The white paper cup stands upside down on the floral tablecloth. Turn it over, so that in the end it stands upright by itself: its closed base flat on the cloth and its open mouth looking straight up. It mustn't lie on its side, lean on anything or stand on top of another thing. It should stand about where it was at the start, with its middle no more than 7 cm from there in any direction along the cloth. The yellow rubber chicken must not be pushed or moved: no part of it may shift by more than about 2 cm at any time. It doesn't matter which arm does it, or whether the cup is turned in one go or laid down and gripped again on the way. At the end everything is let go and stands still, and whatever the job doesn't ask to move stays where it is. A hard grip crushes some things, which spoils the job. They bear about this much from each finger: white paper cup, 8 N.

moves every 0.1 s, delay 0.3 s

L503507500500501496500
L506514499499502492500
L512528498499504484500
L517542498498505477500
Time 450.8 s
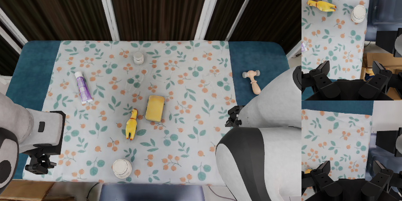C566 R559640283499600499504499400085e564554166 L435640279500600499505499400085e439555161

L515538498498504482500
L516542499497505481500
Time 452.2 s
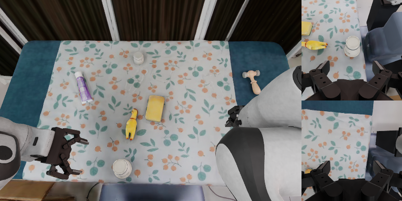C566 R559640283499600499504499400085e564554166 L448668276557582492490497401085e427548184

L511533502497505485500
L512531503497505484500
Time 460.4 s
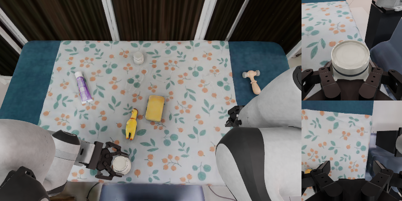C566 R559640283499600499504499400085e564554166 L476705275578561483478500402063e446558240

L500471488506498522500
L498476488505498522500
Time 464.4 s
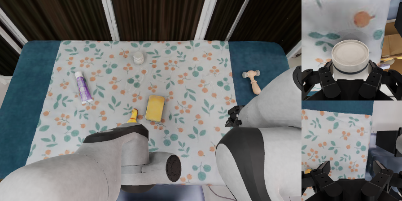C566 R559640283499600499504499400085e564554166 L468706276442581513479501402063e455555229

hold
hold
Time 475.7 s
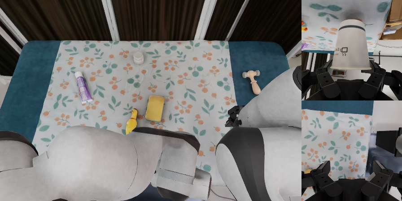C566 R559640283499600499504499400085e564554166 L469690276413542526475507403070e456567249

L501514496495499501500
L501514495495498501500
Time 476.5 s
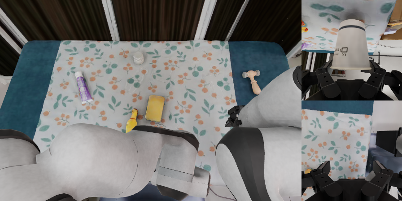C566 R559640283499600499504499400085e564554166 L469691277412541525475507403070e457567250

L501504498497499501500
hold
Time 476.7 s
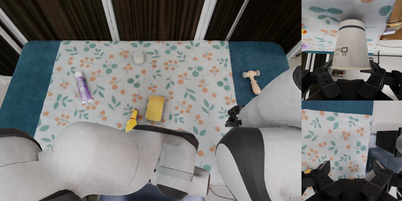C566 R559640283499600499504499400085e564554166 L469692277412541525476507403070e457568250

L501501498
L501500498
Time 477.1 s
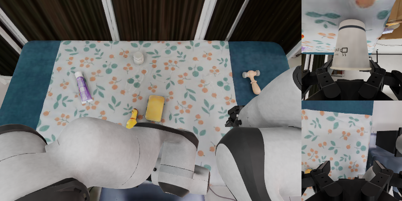C566 R559640283499600499504499400085e564554166 L469694276411541522477504403070e457571253

L500500498
L500500498
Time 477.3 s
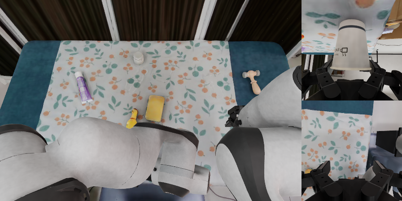C566 R559640283499600499504499400085e564554166 L469694276411541522477503403070e457571253

L500500498
L500500498
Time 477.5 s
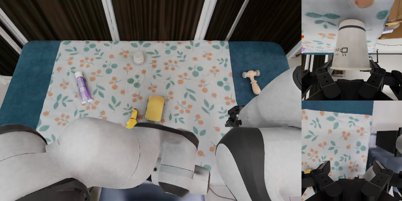C566 R559640283499600499504499400085e564554166 L469694276411541522477503403070e457571253

L500500498
L500500498499500499515
L500500498500500499515
L500500498500500499514
L496495500
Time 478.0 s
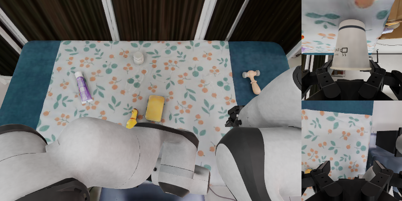C566 R559640283499600499504499400085e564554166 L469694276411541522477503403070e457571253

L495494501
L495494501
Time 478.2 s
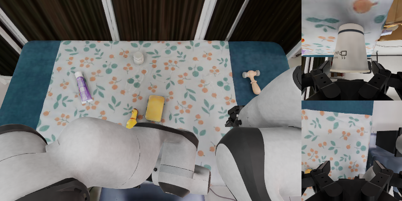C566 R559640283499600499504499400085e564554166 L470695276412543522477502403084e457571253

L496494502
L496494502
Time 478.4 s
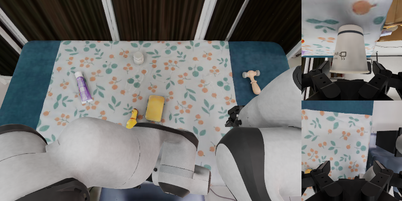C566 R559640283499600499504499400085e564554166 L470695275412543522477502403085e457571253

L497494502
L498495502
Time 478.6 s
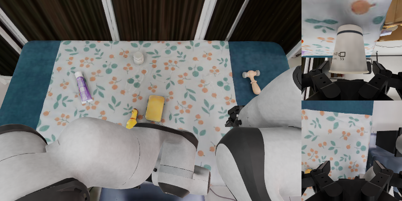C566 R559640283499600499504499400085e564554166 L470695275412543521477502403085e457571253

L499496502
L503492500
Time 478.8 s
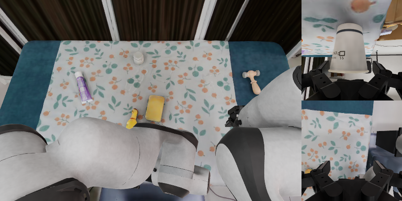C566 R559640283499600499504499400085e564554166 L469695275412542522477502403085e457571253

L507489499
L515480496
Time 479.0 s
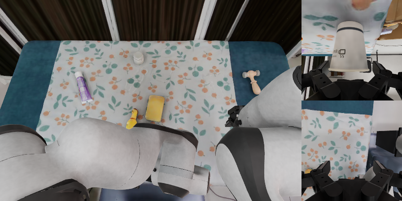C566 R559640283499600499504499400085e564554166 L469694276412542522477502403085e457570253

L522473494
L533463493
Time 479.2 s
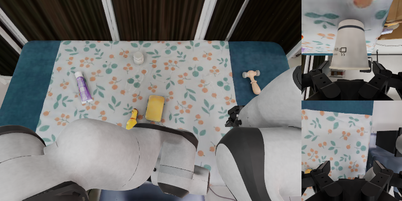C566 R559640283499600499504499400085e564554166 L469693276412541522477503403085e457570252

L542457493
L535467496
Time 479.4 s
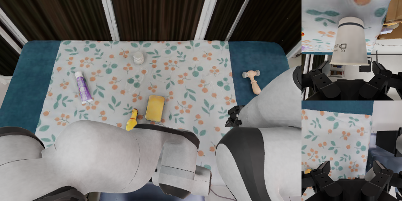C566 R559640283499600499504499400085e564554166 L470692276412541522477503403085e457569251

L524480499
L512493500
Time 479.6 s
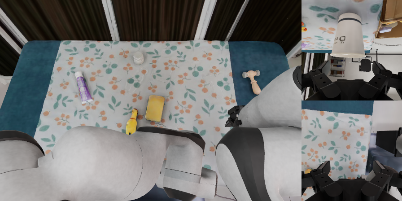C566 R559640283499600499504499400085e564554166 L472688274412541522477503403085e458567248

L504500500497498500500
L502503501497498500500
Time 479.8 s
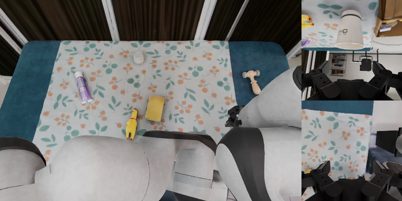C566 R559640283499600499504499400085e564554166 L479680273412541524476505403085e460564244

L502504501
L502504501
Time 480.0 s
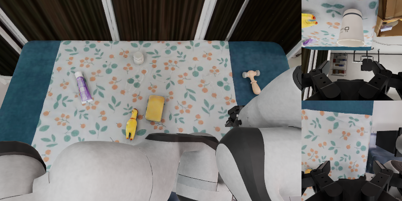C566 R559640283499600499504499400085e564554166 L481679273412541525475505403085e460563243

L502505499
L502505499
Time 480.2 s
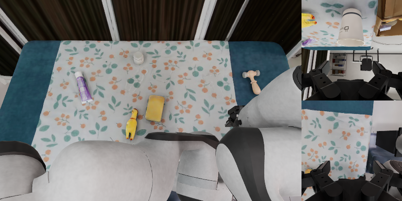C566 R559640283499600499504499400085e564554166 L481678273412541524476504403085e460563243

L501504499
L501503499
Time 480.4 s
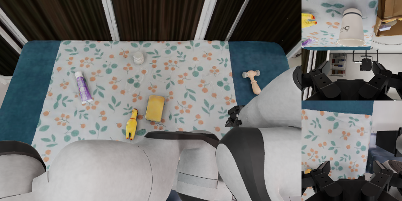C566 R559640283499600499504499400085e564554166 L481678273412541523476503403085e460563243

hold
hold
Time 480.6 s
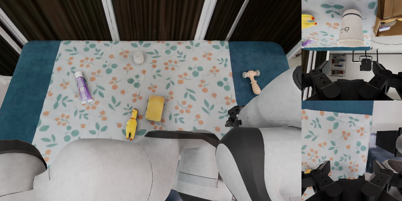C566 R559640283499600499504499400085e564554166 L481679273412541522476502403085e460564243

hold
hold
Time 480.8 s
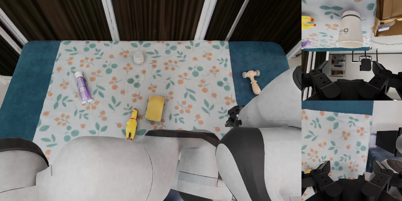C566 R559640283499600499504499400085e564554166 L481680273412541522477501403085e460565244

hold
hold
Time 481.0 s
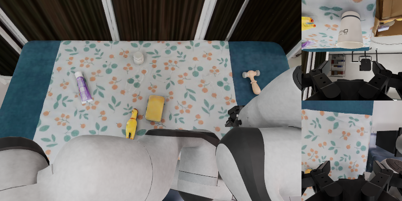C566 R559640283499600499504499400085e564554166 L481680273412542521477501403085e460565245

hold
hold
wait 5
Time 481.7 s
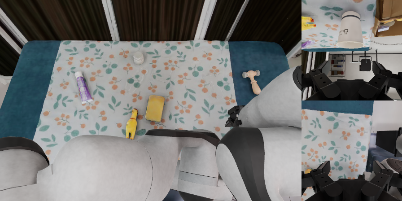C566 R559640283499600499504499400085e564554166 L481680273412542522477502403085e460565245

hold
hold
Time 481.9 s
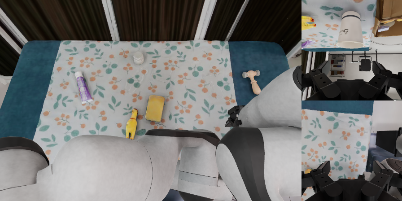C566 R559640283499600499504499400085e564554166 L481680273412542522477502403085e460565245

done
